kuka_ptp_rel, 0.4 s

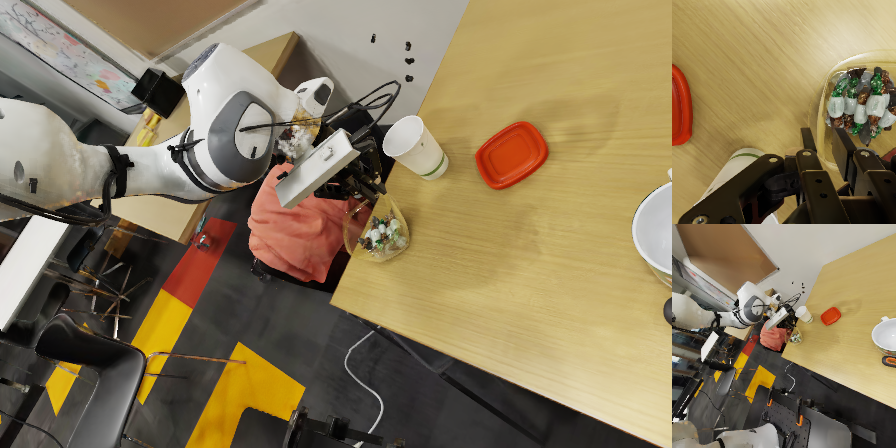R joints -5 23 3 -121 -6 146 -29, 582 -16 127, 1 -3 -100, -51 86 -3, 20. Camera 229 -514 604, 37 71 -60, 26 -70 -67

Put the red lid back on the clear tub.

PTP_REL {A1 -3.39, A2 5.36, A3 -0.53, A4 8.01, A5 0.30, A6 -2.48, A7 -3.95}
GRIP(20.1)
